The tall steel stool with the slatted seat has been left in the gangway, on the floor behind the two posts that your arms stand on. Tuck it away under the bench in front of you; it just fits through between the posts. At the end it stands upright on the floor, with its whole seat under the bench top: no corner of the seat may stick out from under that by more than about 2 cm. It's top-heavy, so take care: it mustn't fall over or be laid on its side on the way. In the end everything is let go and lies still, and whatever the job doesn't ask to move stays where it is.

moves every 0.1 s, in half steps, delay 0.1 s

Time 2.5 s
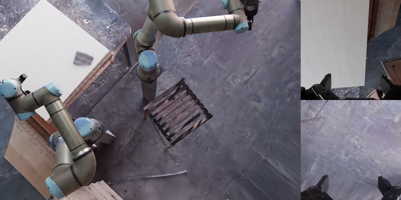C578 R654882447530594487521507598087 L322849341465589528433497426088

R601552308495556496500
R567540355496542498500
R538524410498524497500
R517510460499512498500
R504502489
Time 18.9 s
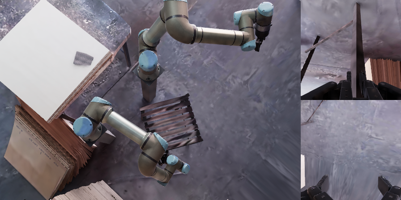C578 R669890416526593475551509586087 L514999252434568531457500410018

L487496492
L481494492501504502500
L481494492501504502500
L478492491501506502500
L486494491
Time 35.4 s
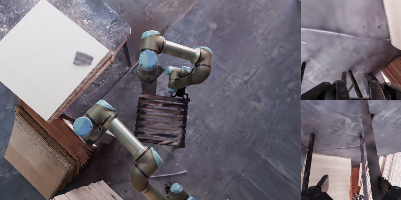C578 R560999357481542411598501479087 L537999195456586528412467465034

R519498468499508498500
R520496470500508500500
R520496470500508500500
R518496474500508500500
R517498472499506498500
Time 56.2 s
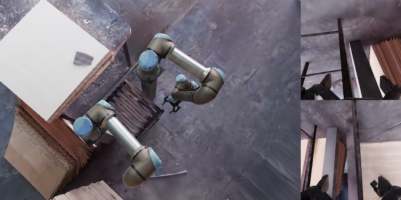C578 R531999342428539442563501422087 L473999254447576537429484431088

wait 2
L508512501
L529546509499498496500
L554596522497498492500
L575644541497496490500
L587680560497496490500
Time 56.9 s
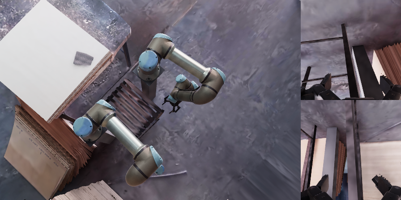C578 R531999342428539442563501422087 L480999255449579535429486431088

L588706584499496486500
L574718607499496486500
L556716623501496484500
L535704631502494486500
L512680630502494486500
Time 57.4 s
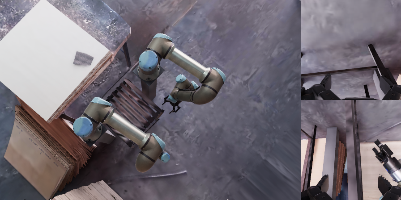C578 R531999342428539442563501422087 L498999276457584533430493428088

L497652620502496489500
L486612595502498493500
L487570562502498496500
L488530531
L493508510
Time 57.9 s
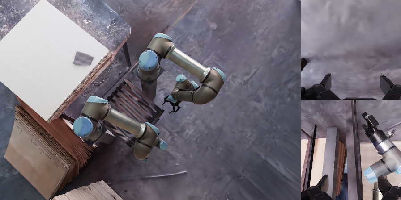C578 R531999342428539442563501422087 L498999297463587533432499427088

L495502504
L497502502
L497502502
L495502504
L495502504
L497502502
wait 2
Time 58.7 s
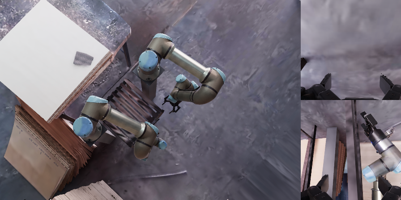C578 R531999342428539442563501422087 L498999297463587533432499426088

hold
L492500506
L487502512
L482502516
L485502516
L482502516
L484504515
L488502511
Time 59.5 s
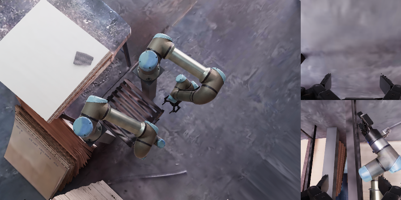C578 R531999342428539442563501422087 L494999301463587533432499426088

L492498509
L492494509
L493494508
L495494506
L492496509
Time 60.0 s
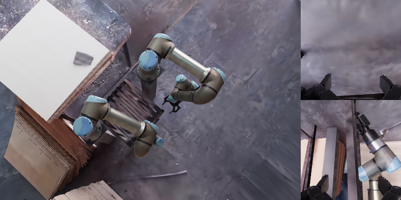C578 R531999342428539442563501422087 L492999303463587533432499426088

L487496512
L484498515
L482500516
L487500512500502500500
L485500514
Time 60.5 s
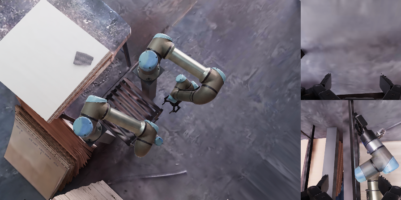C578 R531999342428539442563501422087 L490999305463587533432499426088

L479500516
L476500518500500500500
L476500518
L476500521
L477500520
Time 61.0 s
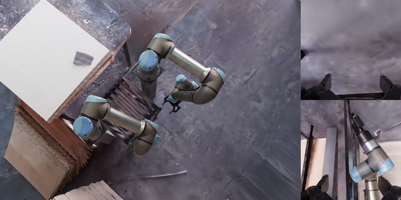C578 R531999342428539442563501422087 L487999307464588533432499427087

L476500521500500500500
L474500519
L474500519
L476500518
L478500517500500500500
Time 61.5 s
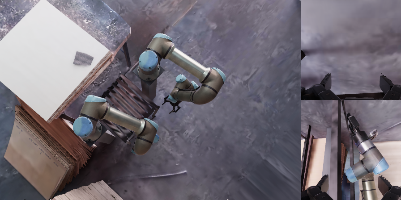C578 R531999342428539442563501422087 L483999311465588532432500427088

L479500518
L477500520
L476500521
L474500519498500501500
L476500518
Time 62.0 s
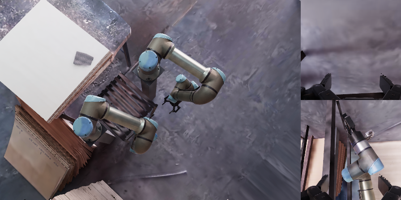C578 R531999342428539442563501422087 L480999314466588532432500427087

L476500518
L476500518
L477500520500500500500
L476500521
L476500521
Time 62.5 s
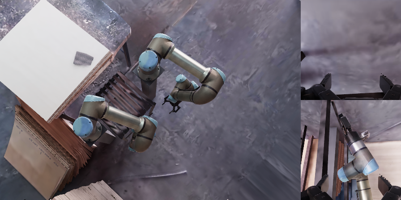C578 R531999342428539442563501422087 L476999317466589531432499427087

L476500518
L476500518500502500500
L478500517
L474500519
L476500518
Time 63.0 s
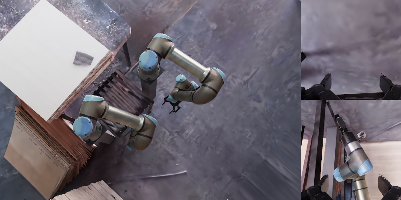C578 R531999342428539442563501422087 L473999321467589531431499428087

L476500521
L477500520500500500500
L477500520
L476500518
L474500519
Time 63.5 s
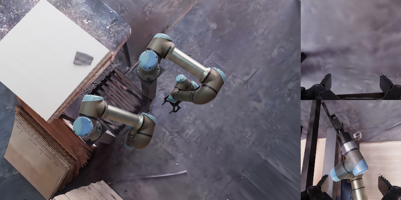C578 R531999342428539442563501422087 L469999324468590530431500428087

L474500519498500501500
L476500518
L476500518
L478500517
L477498520
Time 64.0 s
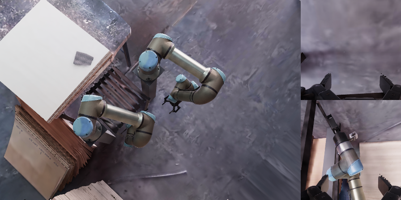C578 R531999342428539442563501422087 L466999327468590529431499428087

L476498518
L474500519
L476500518
L477500520
L477498520
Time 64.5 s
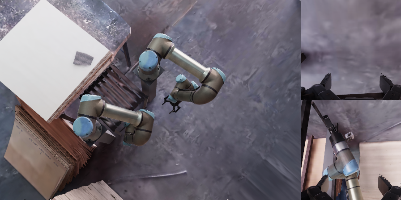C578 R531999342428539442563501422087 L462999331468590529431499428087

L476500518
L474500519
L476500518
L481500514
L481500512
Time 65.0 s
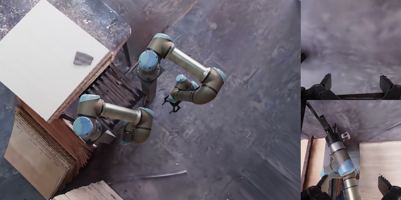C578 R531999342428539442563501422087 L458999334468590529431499428088

L481500514
L476498518
L476498518
L478500517
L478500517
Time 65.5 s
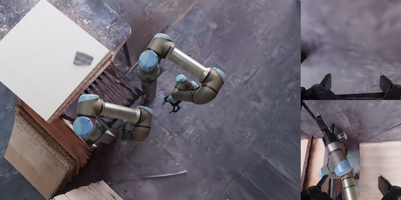C578 R531999342428539442563501422087 L455999337468590529431499428087

L476500518
L476498518
L476500518
L476500518
L478500517
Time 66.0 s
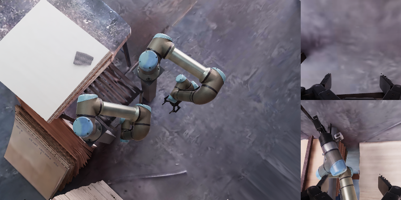C578 R531999342428539442563501422087 L452999341468590529431499428087

L484498512
L482498513
L481500514
L476500518
L478500517
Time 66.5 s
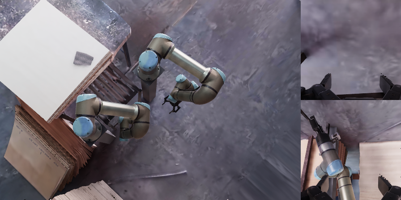C578 R531999342428539442563501422087 L449999344468590529431499428087

L478500517
L478498517501498502500
L478498517
L478498517
L479500518
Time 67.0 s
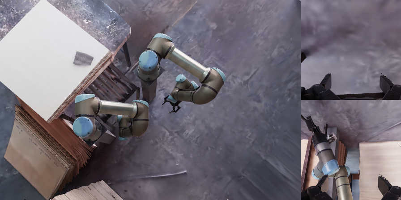C578 R531999342428539442563501422087 L445999347468590529431499427088

L478500517
L478500517
L484500512
L482500513
L482500513
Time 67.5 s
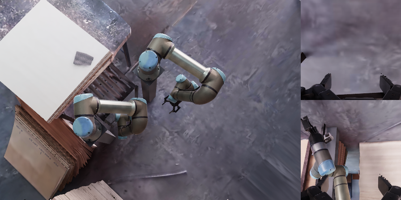C578 R531999342428539442563501422087 L442999350467590529431499427088

L479498516
L479498516
L479500516
L478500517
L478500517
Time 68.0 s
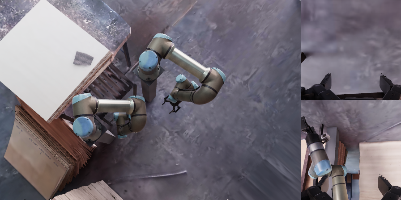C578 R531999342428539442563501422087 L438999353467590529431499427087

L479498518
L478500517
L480500517501500502500
L479500516
L486498511
